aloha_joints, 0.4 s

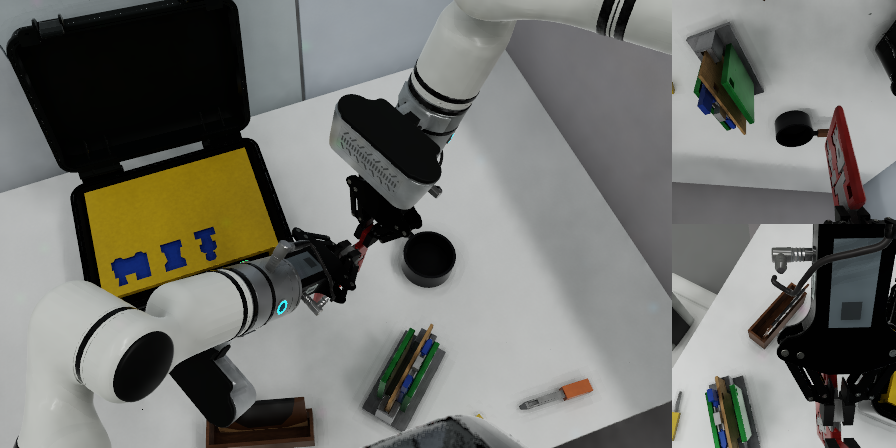R joints 63 70 -136 -66 -74 -74 97, 373 -131 250, -5 29 -96, 92 39 7, 7. L joints -36 -124 106 97 -38 -71 -158, 360 -100 243, 34 -67 -66, 92 39 7, 8. Camera 90 12 841, 45 -17 -88, -35 -94 0
[-0.637, -2.159, 1.856, 1.688, -0.662, -1.241, -2.755, 0.13, 1.101, 1.220, -2.380, -1.149, -1.298, -1.284, 1.701, 0.11]

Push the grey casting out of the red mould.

[-0.637, -2.159, 1.856, 1.687, -0.664, -1.241, -2.757, 0.00, 1.072, 1.192, -2.380, -1.221, -1.303, -1.268, 1.731, 0.00]
